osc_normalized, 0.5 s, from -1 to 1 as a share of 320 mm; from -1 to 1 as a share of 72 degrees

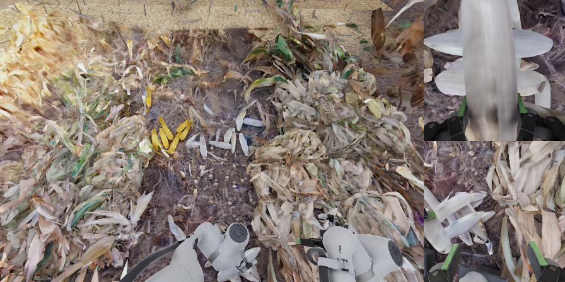R 351 -414 586, 24 37 -90, 10 -93 -36, 90. L 326 -103 440, 1 -3 -100, -60 80 -3, 64. Camera 146 -10 1547, 61 4 -79, 6 -100 0

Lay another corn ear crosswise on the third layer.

[0.000, 0.000, 0.000, 0.000, 0.000, 0.000, -0.99, 0.005, -0.064, -0.084, 0.000, -0.007, -0.024, 0.47]
